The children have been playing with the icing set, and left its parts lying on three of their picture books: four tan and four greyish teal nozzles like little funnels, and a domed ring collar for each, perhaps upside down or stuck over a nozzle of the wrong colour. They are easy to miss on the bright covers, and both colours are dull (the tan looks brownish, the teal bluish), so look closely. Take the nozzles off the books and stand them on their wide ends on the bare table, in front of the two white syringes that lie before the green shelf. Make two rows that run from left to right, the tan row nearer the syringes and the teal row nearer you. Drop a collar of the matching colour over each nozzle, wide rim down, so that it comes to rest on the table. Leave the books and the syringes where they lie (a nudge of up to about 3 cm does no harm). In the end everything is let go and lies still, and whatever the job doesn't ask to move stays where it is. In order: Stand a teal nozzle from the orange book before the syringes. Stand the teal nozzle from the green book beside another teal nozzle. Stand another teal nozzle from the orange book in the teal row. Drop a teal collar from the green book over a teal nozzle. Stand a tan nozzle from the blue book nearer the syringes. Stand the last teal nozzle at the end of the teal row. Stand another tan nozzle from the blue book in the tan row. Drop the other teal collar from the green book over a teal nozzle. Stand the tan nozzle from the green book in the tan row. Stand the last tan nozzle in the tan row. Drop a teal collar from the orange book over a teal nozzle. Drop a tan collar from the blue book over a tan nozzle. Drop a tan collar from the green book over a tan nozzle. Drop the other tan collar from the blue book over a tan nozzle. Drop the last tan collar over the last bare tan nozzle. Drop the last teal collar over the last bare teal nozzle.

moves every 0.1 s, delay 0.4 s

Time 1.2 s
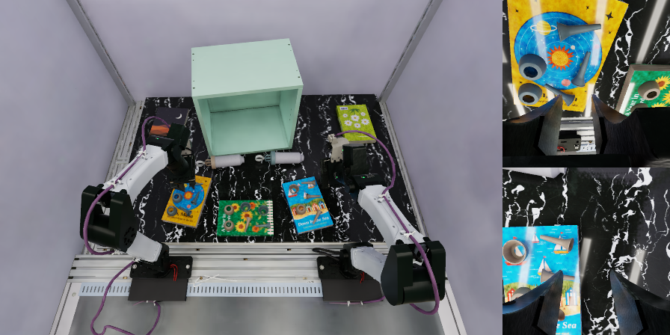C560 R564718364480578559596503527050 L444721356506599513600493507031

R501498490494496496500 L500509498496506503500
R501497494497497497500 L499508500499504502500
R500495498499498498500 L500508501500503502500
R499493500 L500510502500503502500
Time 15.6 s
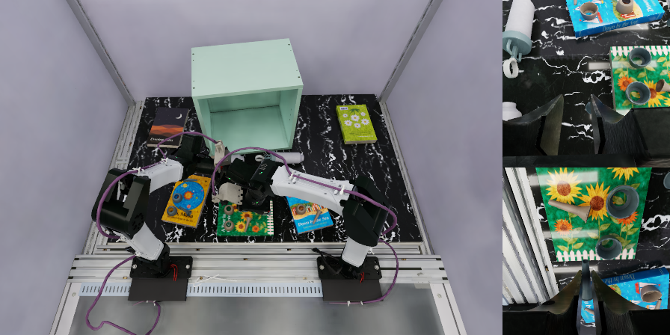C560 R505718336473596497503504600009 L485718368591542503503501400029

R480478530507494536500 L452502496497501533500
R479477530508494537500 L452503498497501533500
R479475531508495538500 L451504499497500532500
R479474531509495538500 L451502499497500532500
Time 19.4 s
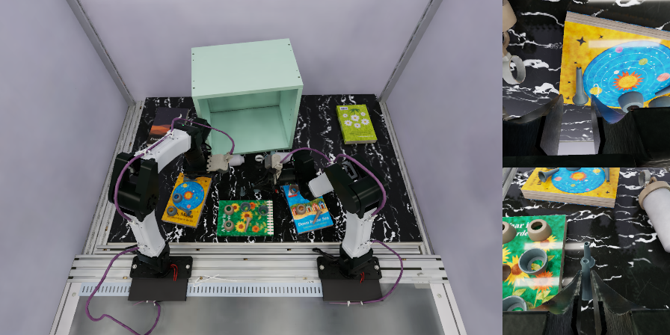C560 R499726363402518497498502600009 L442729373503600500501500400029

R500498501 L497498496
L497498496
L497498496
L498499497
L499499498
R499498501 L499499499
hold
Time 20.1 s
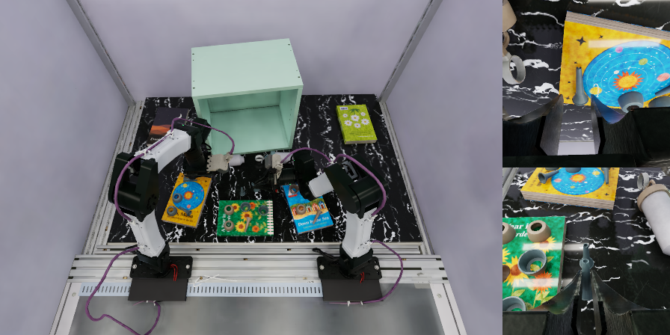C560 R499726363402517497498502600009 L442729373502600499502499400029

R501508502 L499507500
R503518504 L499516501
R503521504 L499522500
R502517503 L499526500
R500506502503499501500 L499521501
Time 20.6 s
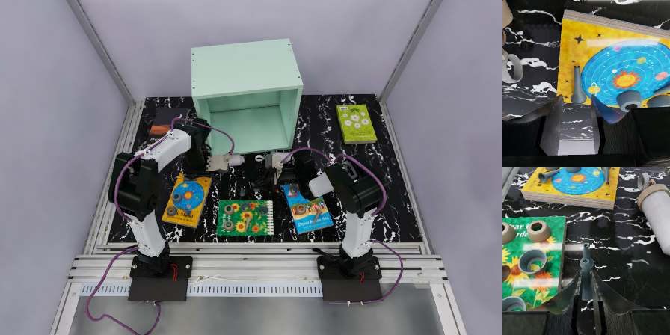C560 R499726363401517497498502600009 L442729373502600499502499400029

R499500501504499501500 L500516504
R499500501503499501500 L500510504503500500500
L500508504
R499501501502499500521 L500506502502500500476
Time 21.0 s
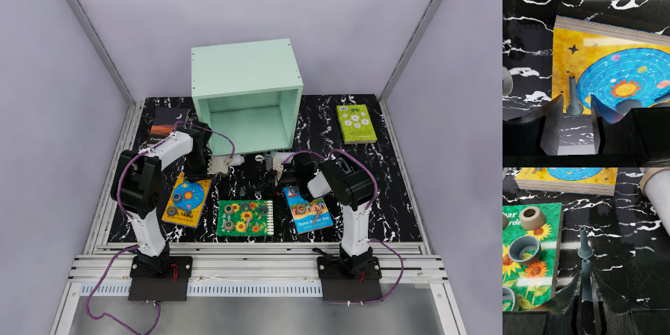C560 R500733363402518497498504600009 L441736372501600496502496400029

R499501501502500500521 L500505501501500500476
R499500501502500500517 L499505500501500500483
L499504499
L499504499
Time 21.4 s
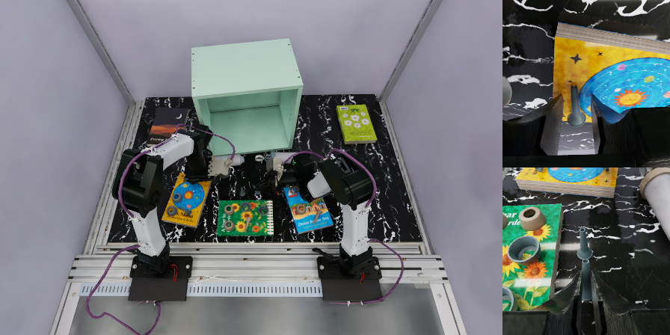C560 R500733363401517497498503600012 L441737373501600498502498400023

L499504499
L499504499
R500491501 L499498499
R500481501 L499492499
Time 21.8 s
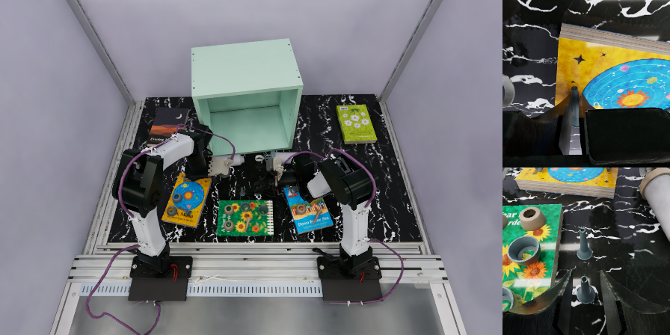C560 R500732363401517497497503600029 L441737373501600498502498400009

R500464501 L499478499
R499448501 L499465499
R500451498503498492526 L505454498501500492500
R501466495503497483526 L511446500502500484500
R504486488502496475519 L519448497503500476500
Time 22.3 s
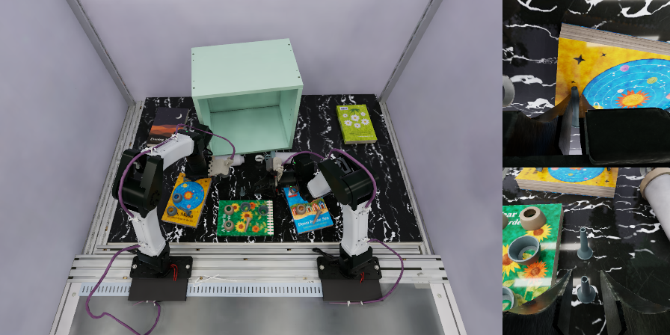C560 R500731363402517497497503600029 L441737373501600498502498400009

R508504479499496470500 L526453494502501471500
R511516471498496466500 L531465492502501469500
R514518470498496465500 L535473491502502468500
R516513471500496465500 L536479492502503467500
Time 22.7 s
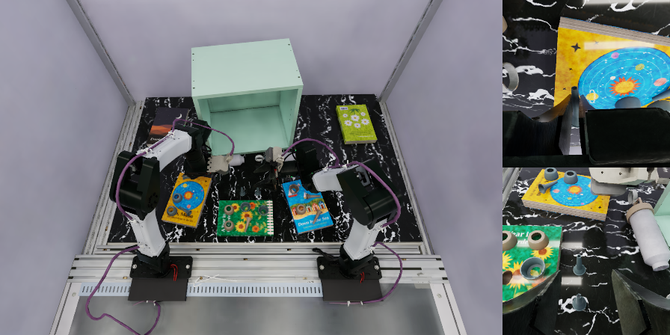C560 R499714366403523497496494600054 L443728372509600498503497400009

R517507474502496466500 L536483491502503467500
R518503475504496467500 L537485493503502466500
R518501475505496467500 L538485495505502466500
R519500476505495467500 L539483497506502465500
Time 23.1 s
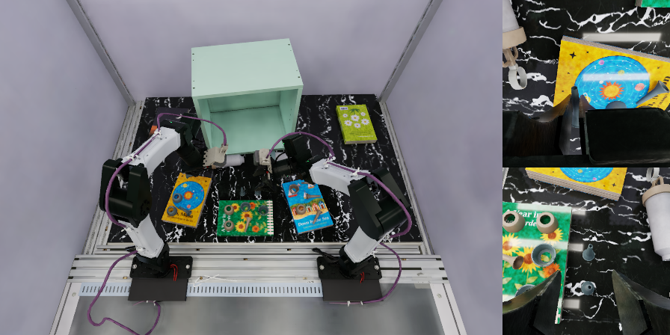C560 R500718359414550493489496599054 L450722369533594497504496400009

R519498477505496467500 L539480499507502464500
R520497478505496467500 L540479501508502464500
R522500478504496467500 L539478500508501463500
R523503478504496466500 L539476500508501463500
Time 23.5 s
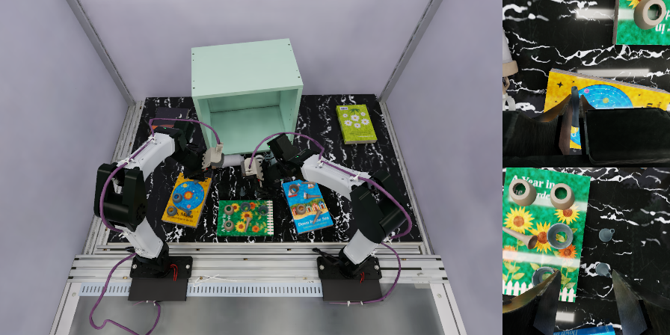C560 R501720353432572491482496598054 L457724365556583496504492400009

R525505479503497465500 L538474501508500463500
R525502479504497465500 L538472503508500463500
R525499479504497465500 L537471503508500463500
R524497482505498465500 L532468505508501463500
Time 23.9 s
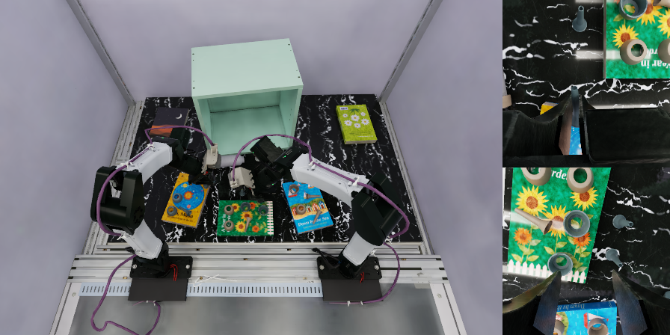C560 R503718347456590493474495596054 L467725362579562497503492400009

R524496486505498465500 L527466506509501463500
R521503492504500473500 L520472509510502470500
R520508496502501481500 L513479509510503479500
R518510498501502487500 L508485511509504486500
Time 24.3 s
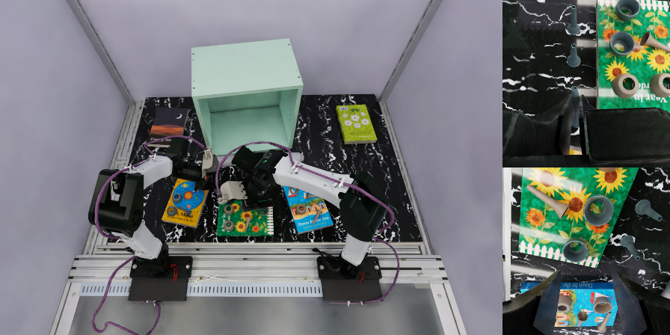C560 R504719342479598495467498594054 L474726360591541500505490401009

R514508498501502491500 L505492508507503491500
R512509497500502493500 L503496503505503493500
R511510497500502493500 L502498501504503494500
R510511497500502494500 L502498501504503495500
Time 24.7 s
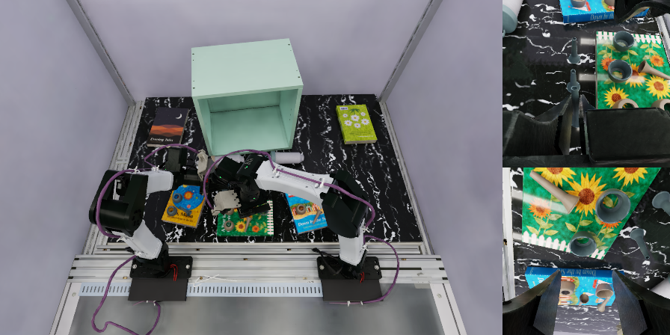C560 R505722341496600499465500594054 L478723362597522503505494400009

R508512498500501494500 L502499501504503495500
R508512498500501495500 L501500499504503496500
R509509498500501495500 L501497499504503496500
R509506497500501495500 L501494500504503496500
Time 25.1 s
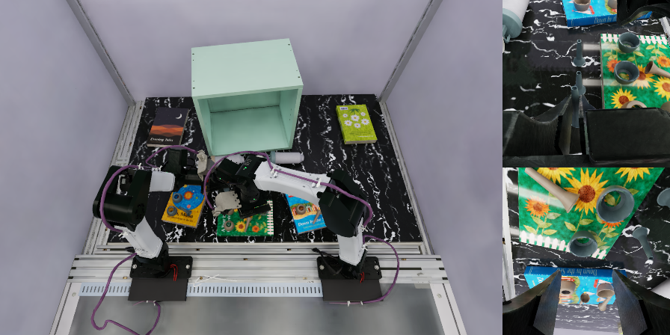C560 R506724342498600499466501594054 L479726362598520503504495400009

R510504497500501495500 L501492500504503496500
R510503496500501495500 L501492500504503496500
R510503496500501494500 L501492500503503496500
R511503496500501494500 L501492500503503496500
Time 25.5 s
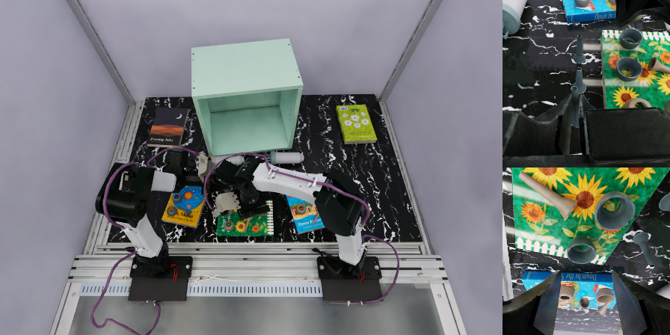C560 R505726342498600499466501594054 L479728362598520503504495400009

R511503496500501494500 L501492500504503496500
R511502496500501495500 L501492500504503496500
R511502496499501495500 L501492500504503496500
R511502496499501495500 L501492500504503496500
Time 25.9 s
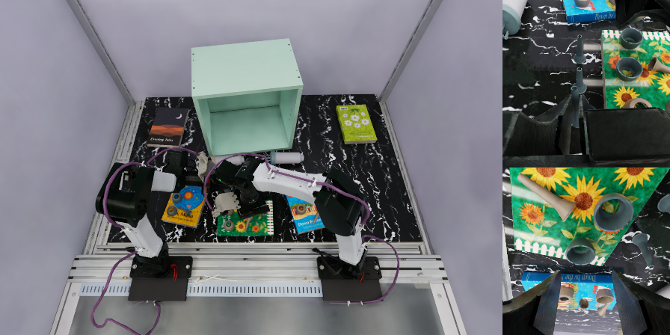C560 R505726342498600499466500594054 L479728362598520503504495400009

R510502496499501495500 L501492500504503496500
R510502495499501495500 L501493500503502496500
R510501495499501495500 L501494500503502497500
R510501495499501495500 L500497500
R510502495499501495500
R510501495499501495500
R510502495499501495500
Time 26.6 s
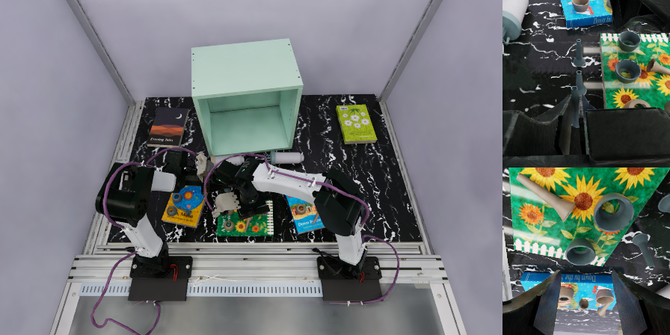C560 R505726342498600499466500594054 L479726363598517502502499400009

R510501495499501495500
R510502495499501495500
R510501495499501495500
R510501495499501495500
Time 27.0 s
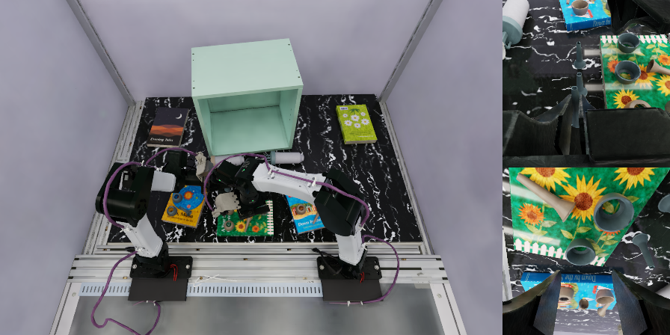C560 R505726342498600499466500594054 L479726362599516501502499400009

R509501494499501495500
R509501494499501495500
R510501495499501495500
R510501495499501495500
R510502495499501495500
R512511494499501495500 L498504499
R514521493500501495500 L495508499
R514526493499501494500 L495514499
R511525495500501495500 L497518499
R506518498501501497500 L500516499
R506515498501501497500 L501512499
R507510498501501497500 L501506501503500499500
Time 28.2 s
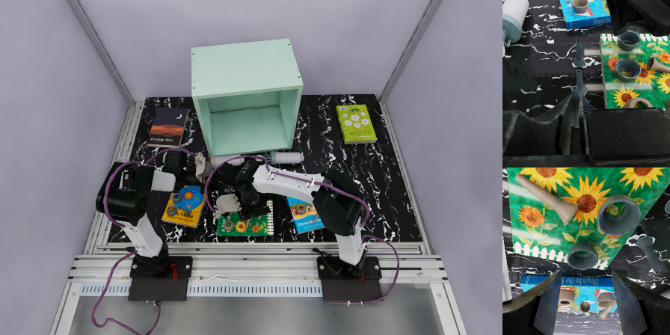C560 R508731341500600498466502594054 L478728362599516502502498400009

R508508498500501496500 L501502502504500499500
R509506497500501496469 L501500502504500499522
R510504496500501495469 L501499501503500499522
R510503495500501495477 L501498500502500500519
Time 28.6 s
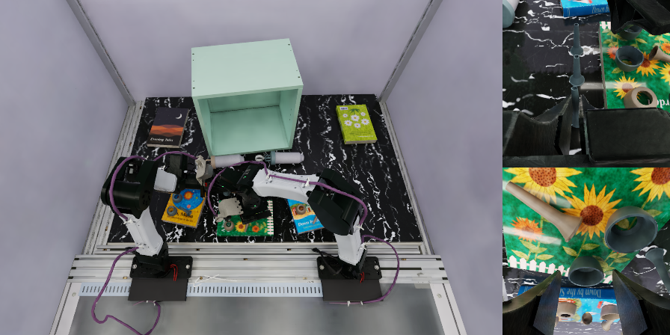C560 R507736341499600499466501594054 L477733362599517501502495400009

R511503496500501495487
R511503496500501495487
R511503496500501495487
R511503496500501495490
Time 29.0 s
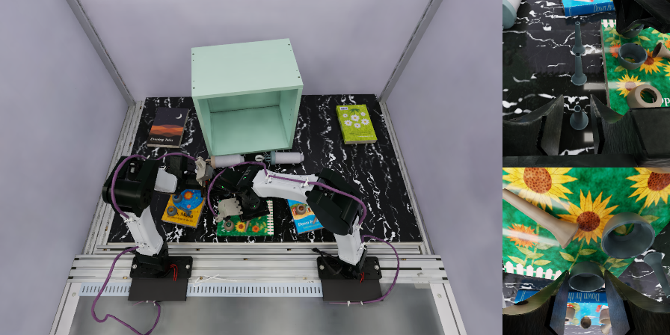C560 R507736342498600499466500594037 L477733362599517502502498400030

R511497496500501495490 L501489500
R511491496500501495490 L501479500
R511477496499501495490 L500462500
R509463496500501495490 L500448501
R506454499499503504490 L501454503493499498528
R502449501499505514490 L502466504484497497528
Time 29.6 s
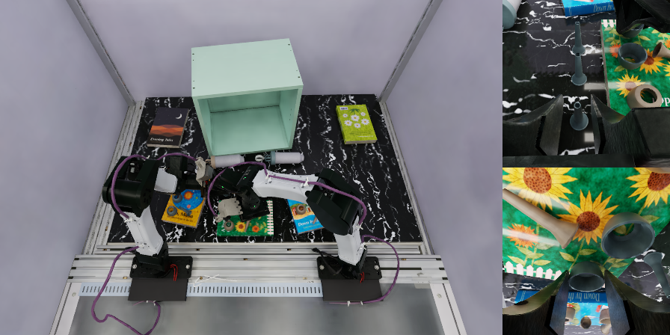C560 R507736341499600499466500594037 L477731362599517502502498400030

R502454502498506522490 L502481502474496496521
R501460504498507526490 L502486500470495495500
R499474503496506527490 L503484502471495494500
R492485504496505528490 L503484502471494494500
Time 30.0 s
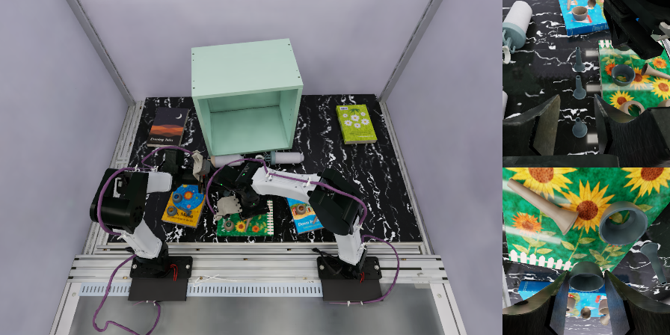C560 R506730342497600499467500594037 L478720362599515502503497400057

R487486505497504530490 L503485501470494494500
R484482506498504532490 L502484501470494494500
R481474508499505534490 L502483503471494494500
R479468509500505535490 L502483503472494494500
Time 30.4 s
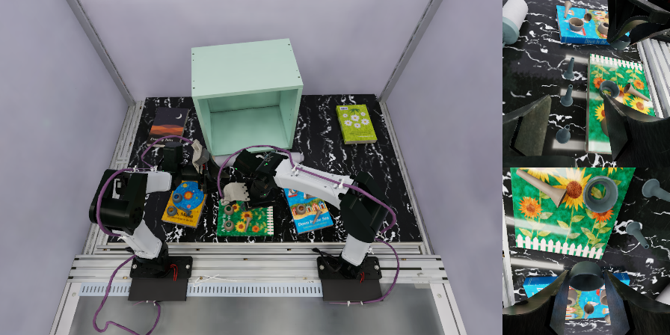C560 R508721344474596498477496597037 L479716361599511503507468405058

R478466510500505535490 L502483503472494494500
R479466509500505535490 L502483503472493494500
R480465509499505535490 L502483504472493494500
R480464509499505535490 L502482505472492494500
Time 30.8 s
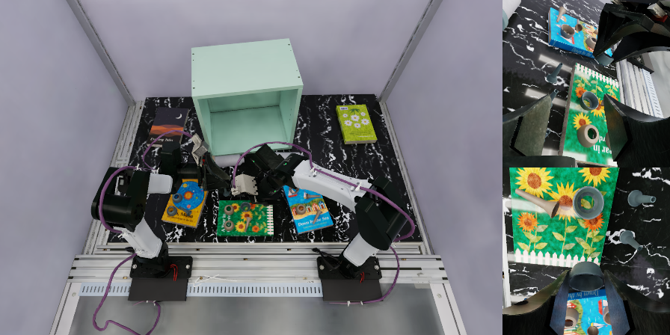C560 R507720347449586498485494599037 L479713361600507505508442419058

R480461510500504535490 L503483507473491495500
R480459510500504536490 L503483507472490495500
R481458510501504536490 L503483508472490495500
R482457510501504536490 L503484508472489495500
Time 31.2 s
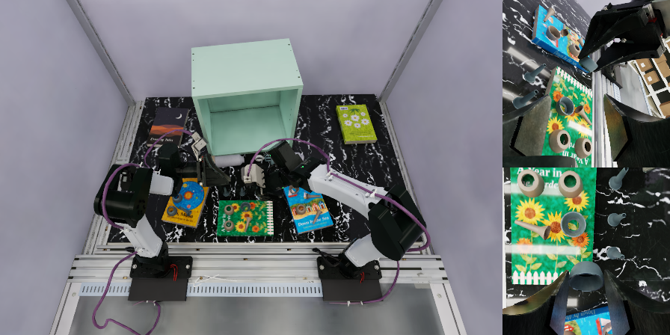C560 R505716350428569501496493600037 L480709359600503506506421439058

R483455511502504536490 L503484509473489495500
R484452512503505536490 L503484508473489494500
R486453510504505537490 L503483509473489494500
R488456509504505536490 L503483509474489494500
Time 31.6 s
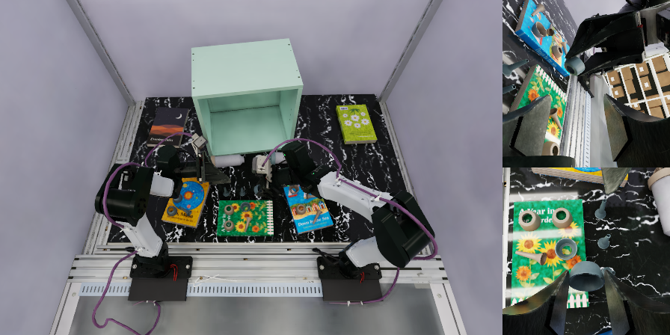C560 R502712352412547506505497600037 L480705359599502510505407465058

R491465506504503528490 L508485508483491495500
R494468505504501519490 L512487506491493497500
R496468504506500513490 L514488505499495498500
R498474502505500508490 L514489504503495498500
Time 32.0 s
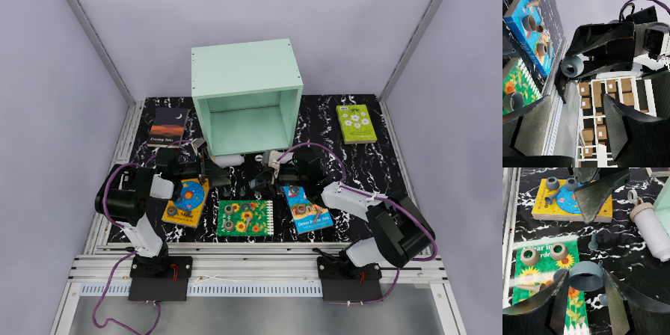C560 R498706355403519513513502599037 L480703359599502516503400495058

R499483501504500505490 L511489505504495499500
R500488501503500504490 L511489506505495499500
R500489501503500503490 L511490505505495499500
R500490501502500503490 L511490505505495499500
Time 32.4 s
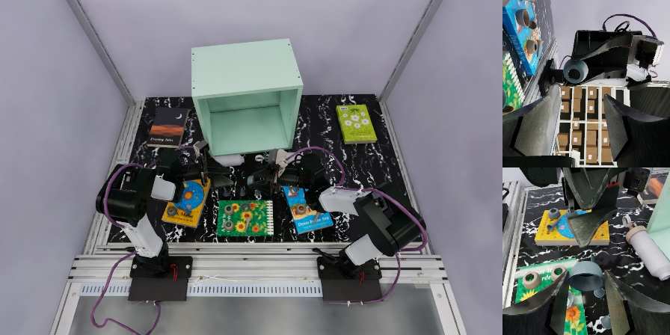C560 R497701356401506514515503599037 L483703359598502518501400506058

R500492501 L509490506505495499500
R500492501 L506490506505495499500
R500492501 L504490507505495498500
R500492501 L504490506505496498500
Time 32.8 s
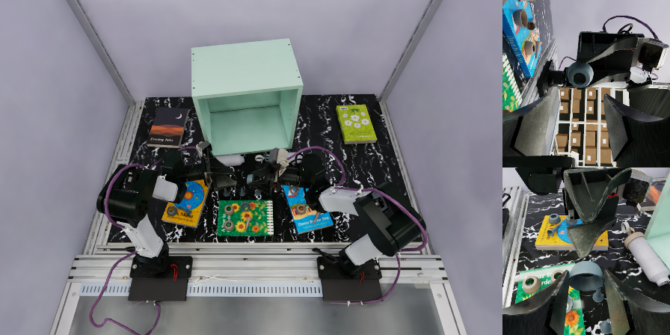C560 R497700356401504514514502599037 L486703358598503518501400506058

R500492501 L504490505505496498500
R500492501 L503490505505496499500
R500492501 L503491505505496499500
R500493501 L503491505505496499500
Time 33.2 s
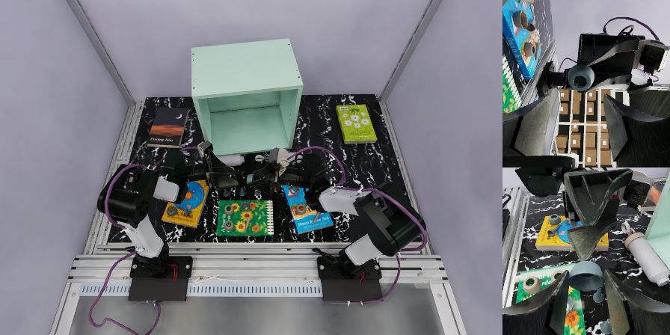C560 R497700356401504514514502599037 L486702359598503519501400507058

R500493501 L503491505505496499500
R500494501 L503491505505496499500
R501495501 L503491505505496499500
R501495501 L503492504505497499500
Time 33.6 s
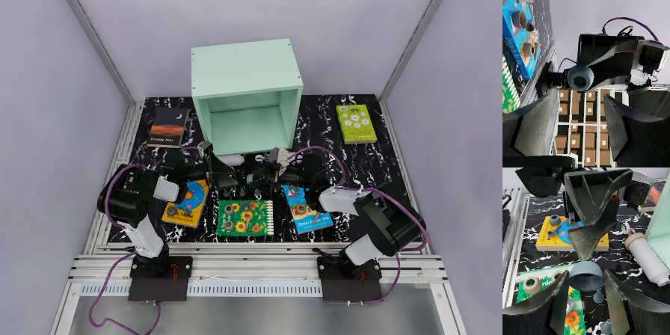C560 R497699356401504514514502599037 L486702359598502519501400507058

R501496501 L502494503504498499500
R500496501 L501496502503499499500
R500496501 L501497502
R500496501 L501498501
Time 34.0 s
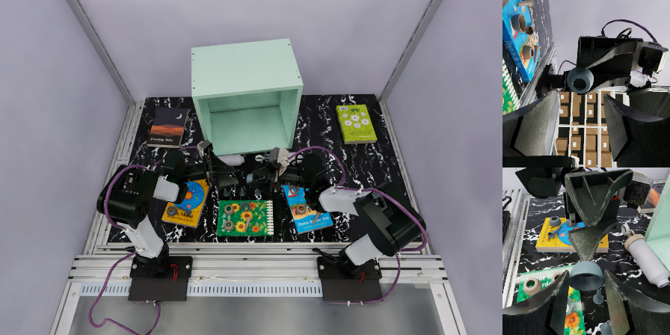C560 R497699356401503514514502599037 L487701360598502521501400505058

R500496501 L501498501
R500496500 L501498501
R500496501
R500496501
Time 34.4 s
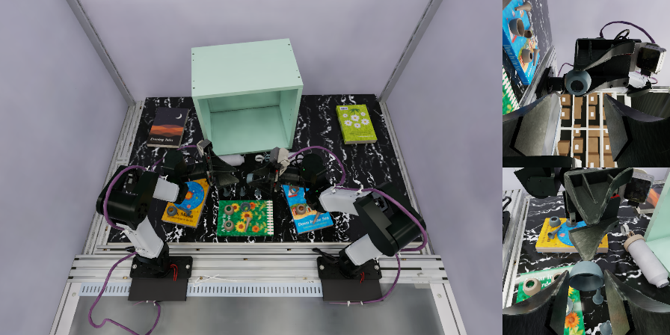C560 R497699356401503514514502599037 L487701360598501522500400504058

R500496501
R500496501
R500496501
R500496501
R500496501
R500497501
R500497500
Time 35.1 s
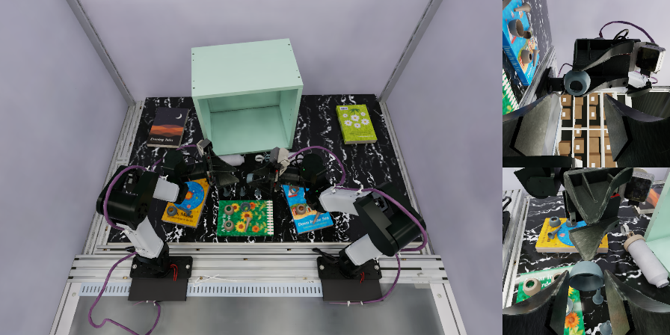C560 R497699356401503514514502599037 L487700360598501522500400503058

R500497500
R500497500 L506503497
R500497500 L511505494
R500496500 L518505493
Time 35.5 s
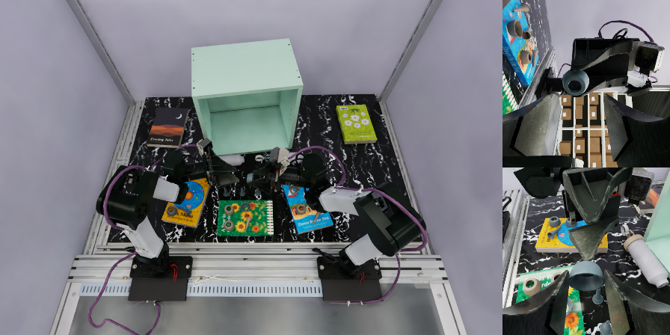C560 R497699356401503514514502599037 L487700360598500522500400502058

R500497500 L520506494
R500497500 L520507497
R500497500 L519507499498498501500
R500497500 L515506501498497501500
R500497500 L511504503499497501500
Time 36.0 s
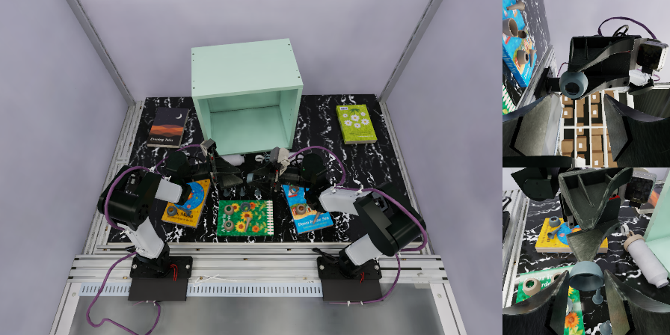C560 R497699356401503514514502599037 L492699358598499520499400500058

R500497500 L507504505
R500497500 L505504505
R500497500 L503504504499499501466
R500498500 L502503504499499501466
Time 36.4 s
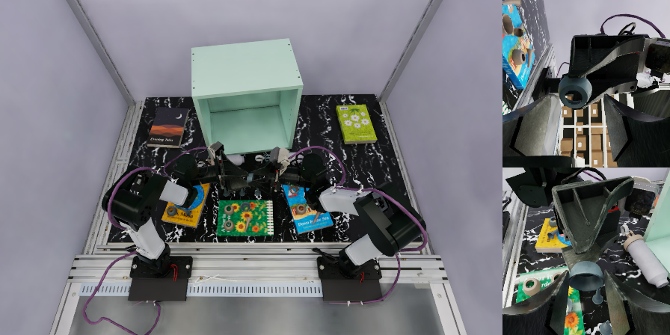C560 R497699356401503514514502599037 L498700356598500520500400501058

L501503504499499501475
L501504504499499501488
L501504504499499501488
L501504504499499501488
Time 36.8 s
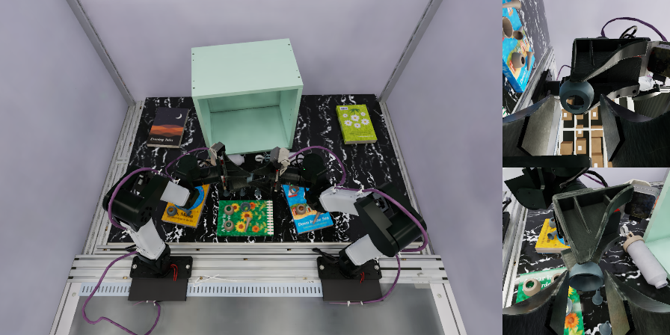C560 R497698356401503514515502599037 L499700356598500522500400501037

R499498500501500500519 L501504504
R500499500501500500519 L501504504
R500499500501500500517 L501504504
L501502503
L500501501
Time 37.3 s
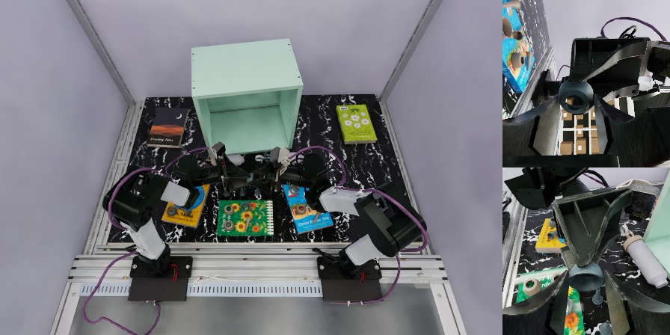C560 R497698356401503514515502599038 L499700356598500522500400501037

L500499501
hold
R505501500 L496500501
R511501498 L493500502
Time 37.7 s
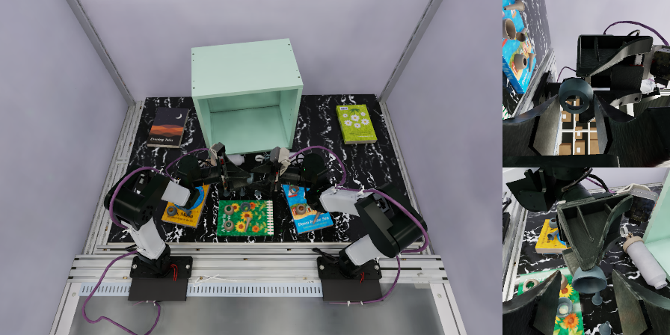C560 R497698356401502514514501599054 L499701357597501523500400502037

R525501496 L484500503
R535503492 L477499504
R533511491497499491472 L477502503502501508490
R524517493495497482472 L482505500503502516490
R520524495492496474479 L486506495504503523490
R521529500491496470500 L487506496505503527490
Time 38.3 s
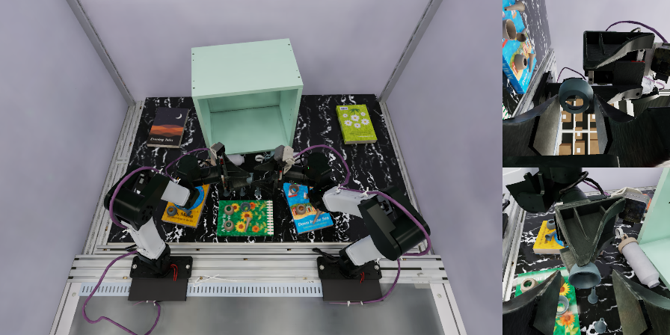C560 R503695357401500517517499599054 L497701358597501524500400502037

R527538502488497468500 L484515496503502530490
R531547497486497466500 L481526495499501532490
R532549494485497465500 L479531494497500533490
R533549494486497465500 L478528493498500532490
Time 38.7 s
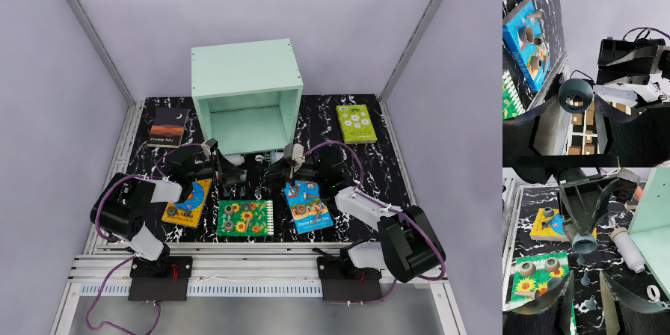C560 R509692359402513517516492598027 L493699360596514525515401496037

R535548493486498465500 L477523493500500532490
R537544493487498465500 L478518492502501531490
R538540493488498465500 L480514492503501531490
R537536494488497465500 L480512492503501530490
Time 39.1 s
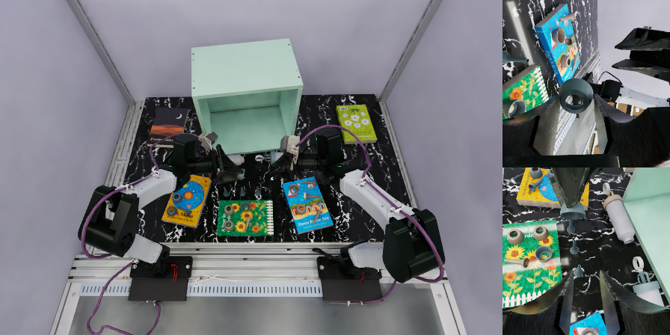C560 R516697363409540515513492599027 L489705362587540527543410497037

R538535494489497466500 L479511494504501530490
R538534493488497466500 L478511495504500530490
R538532492489497466500 L477511496503500531490
R538530492489497466500 L477512497503500531490
